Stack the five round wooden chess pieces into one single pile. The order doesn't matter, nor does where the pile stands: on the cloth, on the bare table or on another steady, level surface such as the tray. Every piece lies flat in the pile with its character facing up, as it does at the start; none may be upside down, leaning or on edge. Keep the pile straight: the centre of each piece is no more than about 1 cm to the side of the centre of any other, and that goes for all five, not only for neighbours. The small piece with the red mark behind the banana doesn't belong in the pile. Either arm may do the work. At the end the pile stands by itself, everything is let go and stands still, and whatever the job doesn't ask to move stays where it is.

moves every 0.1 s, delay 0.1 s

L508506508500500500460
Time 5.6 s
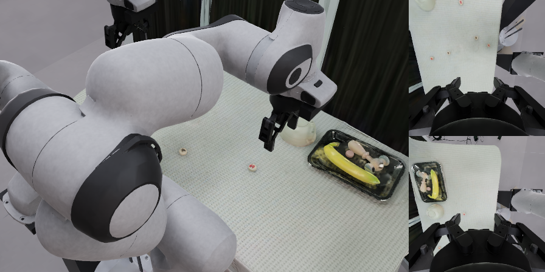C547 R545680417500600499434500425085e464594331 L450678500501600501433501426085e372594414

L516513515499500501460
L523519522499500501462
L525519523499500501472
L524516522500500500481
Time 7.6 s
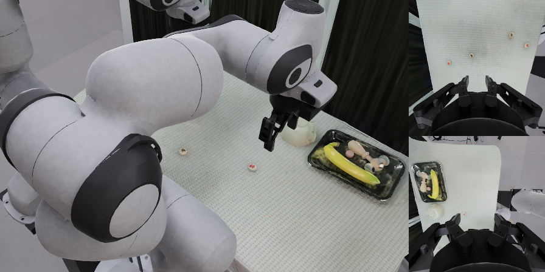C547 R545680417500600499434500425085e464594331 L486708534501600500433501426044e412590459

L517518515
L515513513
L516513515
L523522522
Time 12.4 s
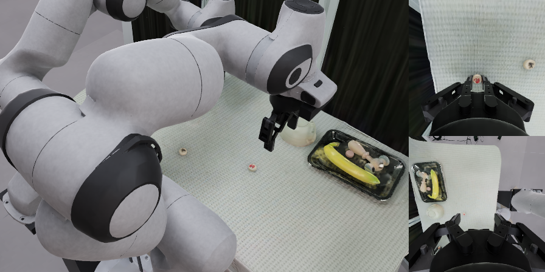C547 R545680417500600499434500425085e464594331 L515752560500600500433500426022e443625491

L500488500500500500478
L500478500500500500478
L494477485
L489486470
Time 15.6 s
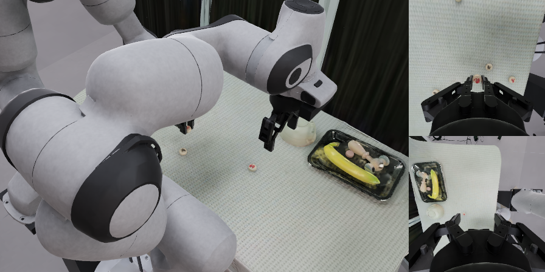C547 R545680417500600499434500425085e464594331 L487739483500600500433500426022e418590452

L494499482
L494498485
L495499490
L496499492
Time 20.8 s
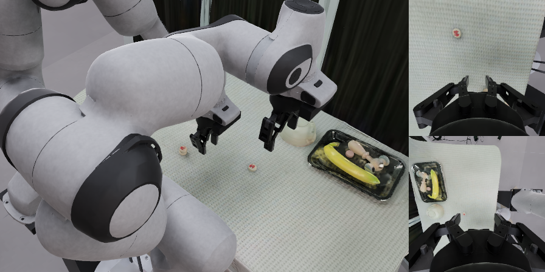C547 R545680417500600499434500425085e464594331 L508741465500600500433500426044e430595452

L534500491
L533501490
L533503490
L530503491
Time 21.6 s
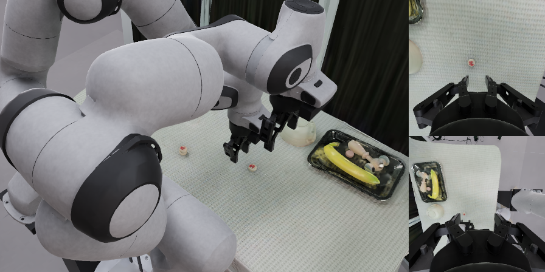C547 R545680417500600499434500425085e464594331 L529743459500600500433500426044e443603454

L513504496
L509502498
L507502498
L507502498
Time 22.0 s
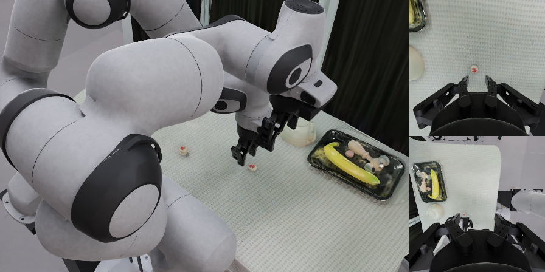C547 R545680417500600499434500425085e464594331 L534744458500600500433500426044e446606454

L507502498
L507502498
L506502499
L503501499
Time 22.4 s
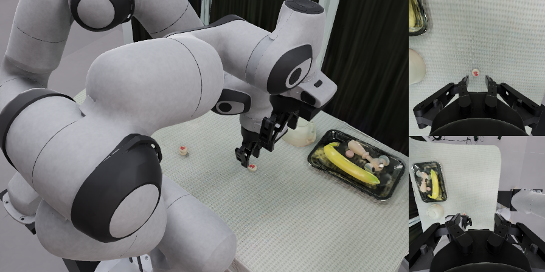C547 R545680417500600499434500425085e464594331 L536745457500600500433500426044e448607454

hold
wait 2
L501504500
L503509499
L504512499
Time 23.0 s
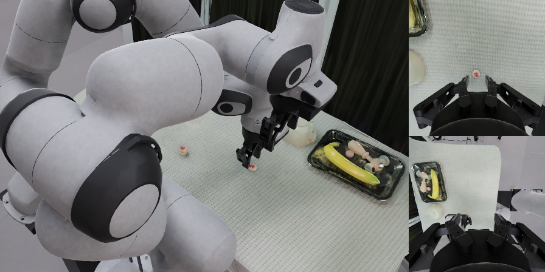C547 R545680417500600499434500425085e464594331 L537747457500600500433500426044e449608454

L505510499
L503505500
L502504500
L501507500
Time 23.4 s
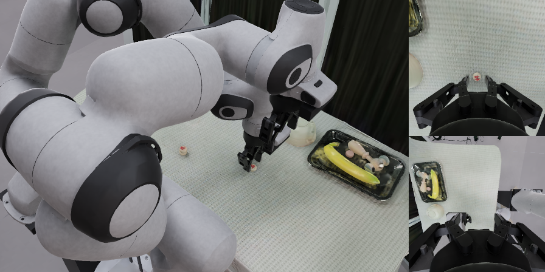C547 R545680417500600499434500425085e464594331 L538750456500600500433500426044e451611454

L501509500
L501507500
L501503500
hold
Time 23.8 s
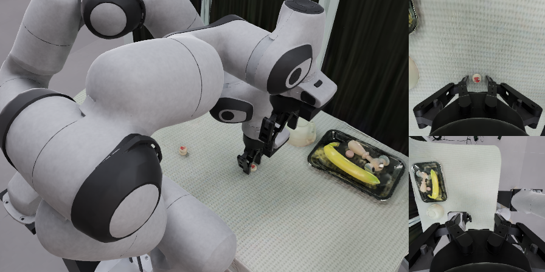C547 R545680417500600499434500425085e464594331 L538752456500600500433500426044e452611454

hold
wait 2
L500500499500500500460
L500500500500500500460
L500500500500500500460
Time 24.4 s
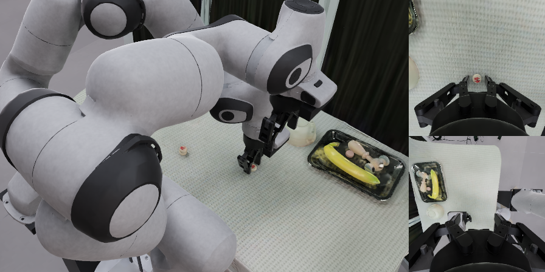C547 R545680417500600499434500425085e464594331 L538752456500600500433500426032e452612454

L500500500500500500468
L500500500500500500477
L500500500500500500478
L500489500500500500478
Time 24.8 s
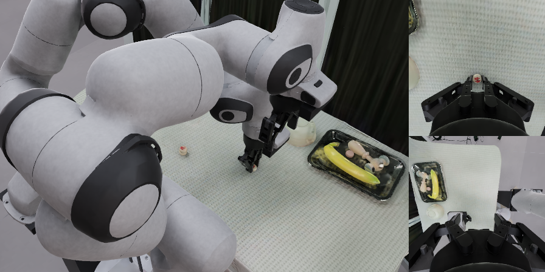C547 R545680417500600499434500425085e464594331 L538752456500600500433500426022e451611454

L500478500500500500478
L486475503
L471481507
L462489510
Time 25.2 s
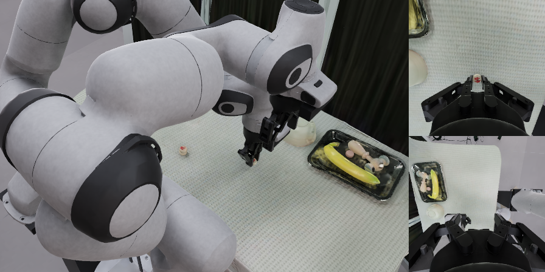C547 R545680417500600499434500425085e464594331 L533744458499600501433500426022e447606453

L478493506
L480492504
L474494505
L462493510
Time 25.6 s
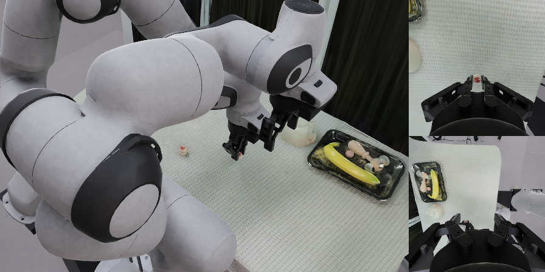C547 R545680417500600499434500425085e464594331 L523742461499600501433500426022e439601453

L475493507
L478494504
L474495505
L462494511
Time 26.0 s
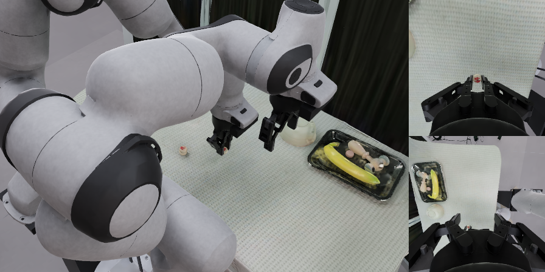C547 R545680417500600499434500425085e464594331 L512740464499600500433500426022e432596452

L475494508
L479496505
L475496505
L464495510
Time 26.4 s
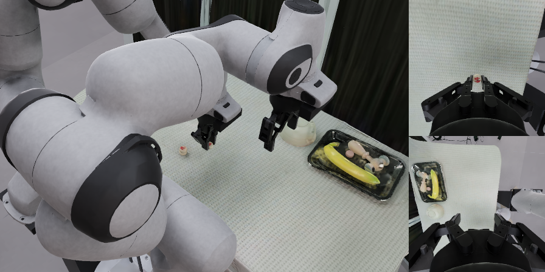C547 R545680417500600499434500425085e464594331 L501738468499600500433500426022e425592451

L474494507
L482496504
L485498503
L482498505
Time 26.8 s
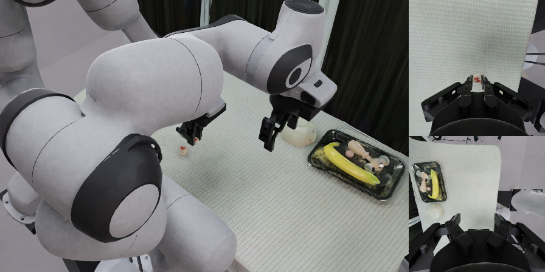C547 R545680417500600499434500425085e464594331 L492737470500600500433500426022e418590449

L485497505
L489498503
L491498502
L491498502
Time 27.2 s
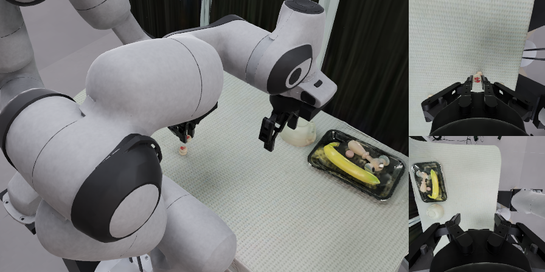C547 R545680417500600499434500425085e464594331 L487736472500600500433500426022e415589448

L492498502
L492498502
L492499502
L494499501
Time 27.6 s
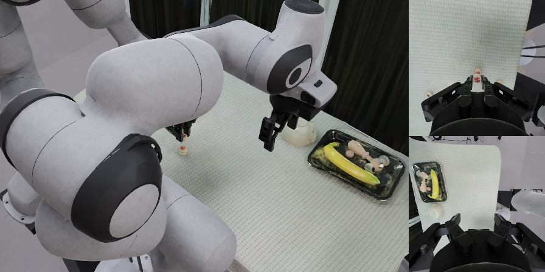C547 R545680417500600499434500425085e464594331 L485736473500600500433500426022e413588447

L497499501
hold
hold
hold
hold
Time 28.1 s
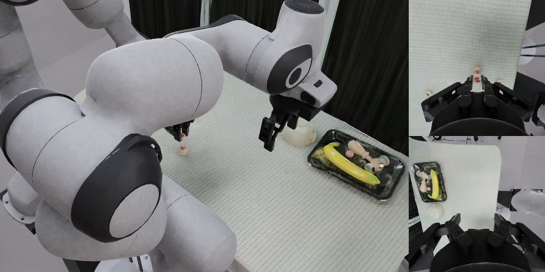C547 R545680417500600499434500425085e464594331 L484736473500600500433500426022e413588447

L500508499
L500515497
L502519497
L503515498
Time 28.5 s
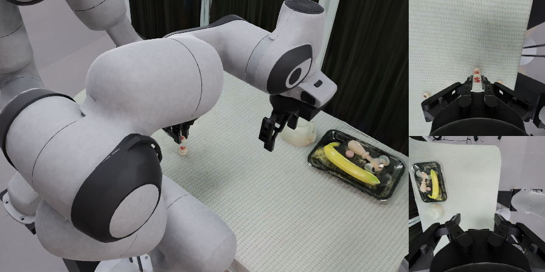C547 R545680417500600499434500425085e464594331 L484740472500600500433500426022e416589449

L503509499
L502508500
L501506500
L502506500
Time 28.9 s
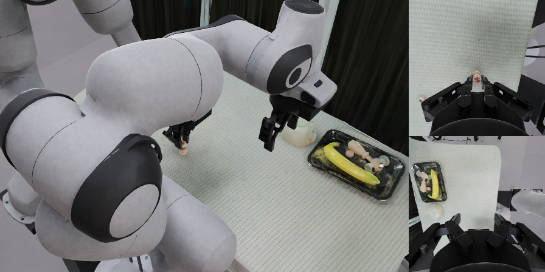C547 R545680417500600499434500425085e464594331 L484744472500600500433500426022e420591451

L502506500
L501508500
L501508500
L501504500
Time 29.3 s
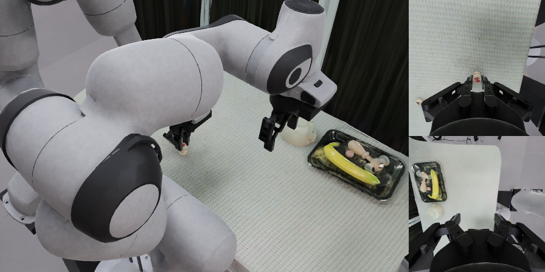C547 R545680417500600499434500425085e464594331 L484746472500600500433500426022e422592453

L501501500
hold
hold
L501500500500500500522
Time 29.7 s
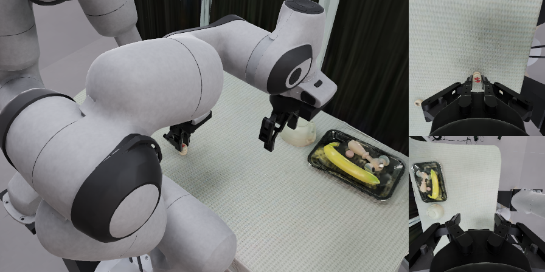C547 R545680417500600499434500425085e464594331 L484746472500600500433500426022e423592453

L501500500500500500522
L501500500500500500522
L500500500500500500515
L500489500500500500506
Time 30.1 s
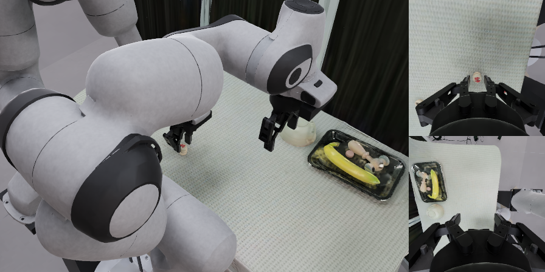C547 R545680417500600499434500425085e464594331 L485746472500600500433500426044e421591452

L500477500
L503478514
L505489527
L508501538
